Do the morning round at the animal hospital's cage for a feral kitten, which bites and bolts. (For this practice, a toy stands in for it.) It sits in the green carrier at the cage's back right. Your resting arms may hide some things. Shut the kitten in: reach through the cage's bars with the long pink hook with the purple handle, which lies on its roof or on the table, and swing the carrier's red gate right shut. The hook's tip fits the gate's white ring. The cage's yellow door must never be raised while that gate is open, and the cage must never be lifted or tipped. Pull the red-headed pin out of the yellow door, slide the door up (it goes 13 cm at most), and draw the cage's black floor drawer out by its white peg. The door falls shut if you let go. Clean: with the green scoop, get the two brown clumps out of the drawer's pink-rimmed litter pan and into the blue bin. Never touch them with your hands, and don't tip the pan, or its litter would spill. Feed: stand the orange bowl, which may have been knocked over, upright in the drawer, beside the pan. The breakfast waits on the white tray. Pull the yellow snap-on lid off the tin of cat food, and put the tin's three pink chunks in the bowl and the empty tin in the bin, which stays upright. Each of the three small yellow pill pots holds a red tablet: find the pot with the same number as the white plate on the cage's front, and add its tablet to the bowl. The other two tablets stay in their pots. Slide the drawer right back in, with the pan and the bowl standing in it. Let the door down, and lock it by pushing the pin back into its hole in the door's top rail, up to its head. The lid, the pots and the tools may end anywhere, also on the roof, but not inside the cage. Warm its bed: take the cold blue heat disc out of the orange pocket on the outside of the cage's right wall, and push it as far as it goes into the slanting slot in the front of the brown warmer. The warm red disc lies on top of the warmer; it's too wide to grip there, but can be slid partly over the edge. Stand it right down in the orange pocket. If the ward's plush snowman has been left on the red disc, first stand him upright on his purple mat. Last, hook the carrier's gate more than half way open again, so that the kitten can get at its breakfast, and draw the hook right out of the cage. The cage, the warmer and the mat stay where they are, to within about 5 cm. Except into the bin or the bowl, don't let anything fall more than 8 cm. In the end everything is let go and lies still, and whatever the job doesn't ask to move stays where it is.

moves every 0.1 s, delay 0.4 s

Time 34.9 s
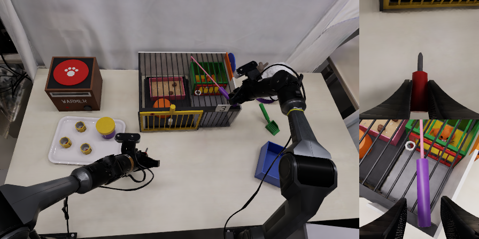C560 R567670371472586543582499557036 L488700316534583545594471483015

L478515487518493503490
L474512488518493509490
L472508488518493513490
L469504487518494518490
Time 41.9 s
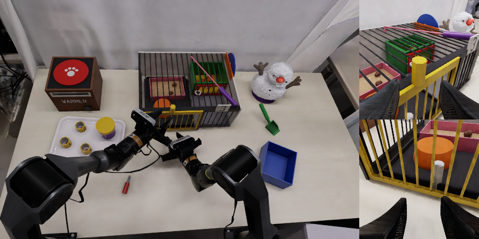C560 R513710344459539583590500544036 L505678349562518576578499437042

L501496501
L501498500
L500498500
hold
hold
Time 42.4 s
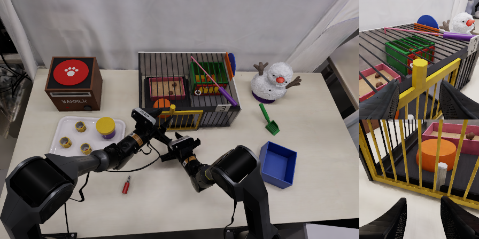C560 R512710344458538583589500545036 L506677350562518576577499437042

hold
hold
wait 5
L510502509
L519504518500501500500
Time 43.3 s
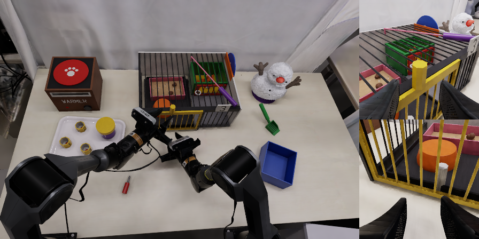C560 R512710344458538583589500545036 L506677350562517576577499437042

L520507519
L517511514
L511512507
L509510505
L506509502
L505508501
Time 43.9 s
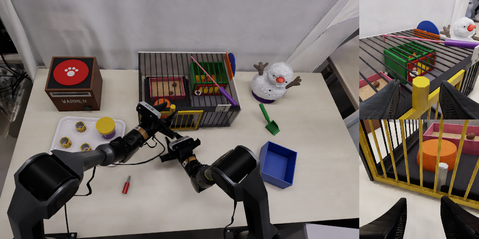C560 R512710344458538583589500545036 L510675355563515576577500437042

L504508499
L503508499
L503508498499501501493
L503508498499501501493
